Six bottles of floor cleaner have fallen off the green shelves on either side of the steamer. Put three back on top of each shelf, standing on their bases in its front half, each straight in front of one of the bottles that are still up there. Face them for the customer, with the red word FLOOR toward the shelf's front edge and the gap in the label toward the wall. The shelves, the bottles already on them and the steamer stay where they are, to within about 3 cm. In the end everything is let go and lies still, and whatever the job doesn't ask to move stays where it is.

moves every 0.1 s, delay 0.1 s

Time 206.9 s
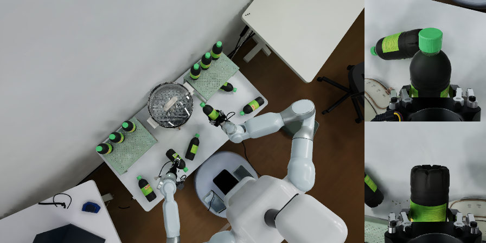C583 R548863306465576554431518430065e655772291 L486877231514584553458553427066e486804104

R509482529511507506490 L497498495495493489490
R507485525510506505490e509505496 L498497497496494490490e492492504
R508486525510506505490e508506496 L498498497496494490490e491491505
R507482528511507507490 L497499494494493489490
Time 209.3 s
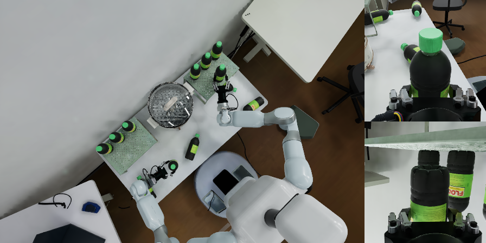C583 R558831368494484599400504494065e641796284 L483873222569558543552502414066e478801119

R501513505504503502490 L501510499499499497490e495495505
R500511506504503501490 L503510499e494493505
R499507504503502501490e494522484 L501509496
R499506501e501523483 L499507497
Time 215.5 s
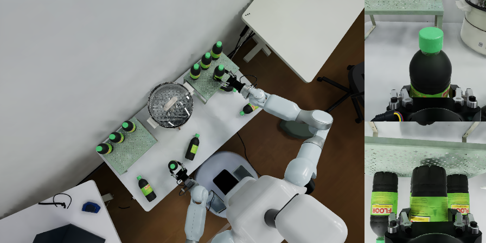C583 R554837368427522565434502425064e679783275 L479880221443560556569499572064e503813094

R483490489501511503490 L491472509500508501490
R487494492500507502490 L491471509502506501490
R488494492500507502490 L487468517504509502490
R491493495501510501490 L486471520503514501490
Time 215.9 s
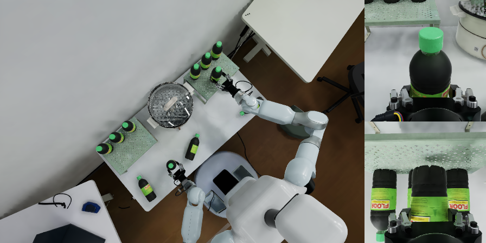C583 R550836365437521575424501436064e675788275 L477874223449561561576499565064e498807092

R488492493501508502490 L481470518503511502490
R487493491501508502490 L480468518503512503490
R490495492501510502490 L483468520502515502490
R488494492501507502490 L479471516502511503490e488482499
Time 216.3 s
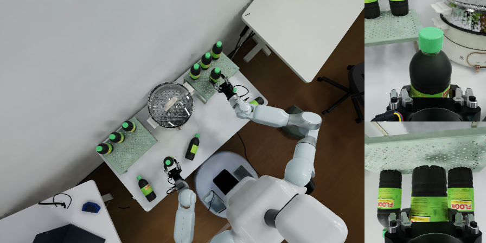C583 R548835364449521584415502448064e670793275 L472865230462560571587498549064e491798091

R488494491501507502490 L479469517503511502490e490485500
R491494493501510501490 L482469518502515501490
R490495493500508502490 L478469516502511503490
R488494491500507502490e478520495 L477468516502511503490
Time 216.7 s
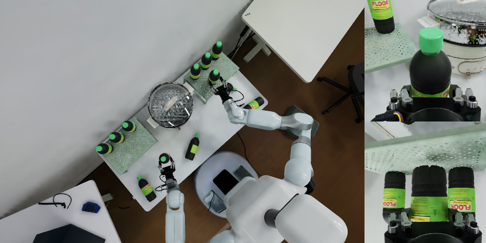C583 R546835361460520590409501459064e663800275 L466856236476558578595498531064e486791091

R491494493501510501490e475521494 L483468517502515501490
R491495493501508502490 L478469514502511502490
R490497492500508502490 L476469515502511502490
R493496493501511501490 L480469517502516501490
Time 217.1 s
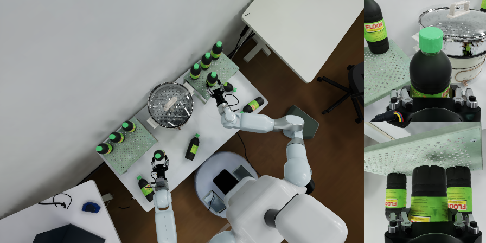C583 R544835358472520594404501471064e654807274 L460846241491558581599498512064e482787094

R491496493501508501490 L480473515503511502490
R490497492500508501490 L476479517502511501490
R494496493500511501490 L479483522501516500490
R492496494500507501490 L477484518502509501490
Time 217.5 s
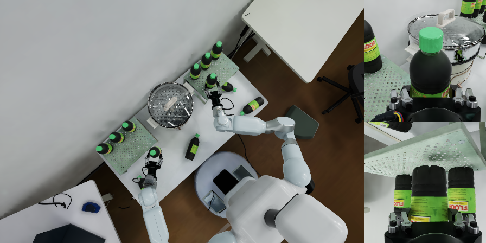C583 R543836356486520597401502486064e644812272 L454839246509558581600498490064e477787102

R491498494500506501490e476517486 L475487519502509502490
R495500495500508500490e473520481 L478493523501515501490
R495504495499506501490 L480491520501509500490
R496506496500503501490 L476491519500508501490
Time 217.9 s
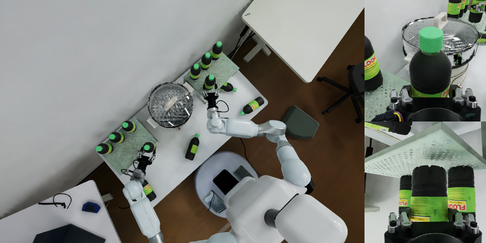C583 R541836354496521598400501495064e635817268 L446837254523557579596499474064e473789117

R500504499 L481496519499513501490
R500503500500502500490e494512486 L482494520501510501490
R500503500e495514483 L482497515500506501490
R500505499 L486503511499506501490
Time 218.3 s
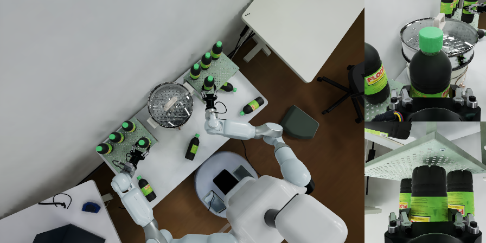C583 R540838354498521598400502498064e631820264 L439837260533559574591499460064e469788133

R501505499 L490502512500506501490
R501501501 L492500511500504500490
R500500502e499509487 L494501507
R500500502e498511485 L498502504
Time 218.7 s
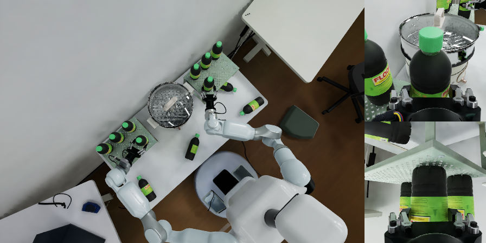C583 R540840353499522598400502498064e631823261 L436840263538560570588498453064e468787144

R501504499 L500503502
R501503500 L502504503
R501501501 L503505503
R501501501e500508488 L502502503
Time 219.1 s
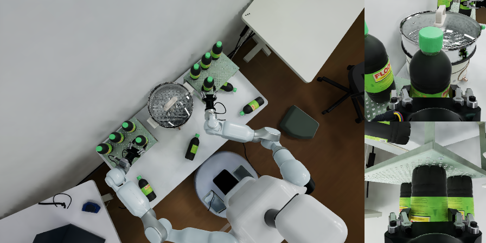C583 R540841353499522598400501498064e630825258 L435842263538560570588498453064e469787146

Re500508488 L502501503
R501502499 L502501502e498496499
L503501502e498496499
L502502500
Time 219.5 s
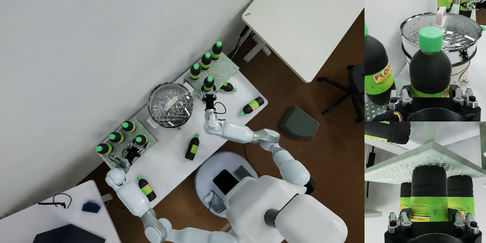C583 R540841354499521598400501499064e629827256 L435842264538559571588499453064e468787146

hold
hold
hold
hold
hold
